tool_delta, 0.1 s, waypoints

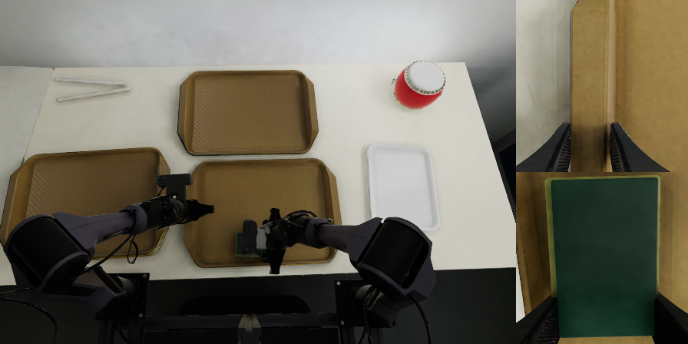R 44 918 145, -25 97 1, 3 0 100, 56. L -168 904 238, 8 95 30, 99 -10 4, 27. Camera 942, 2 93 36, 100 -2 0

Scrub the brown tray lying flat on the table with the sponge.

R434501493500498503459 L497500501500499500473
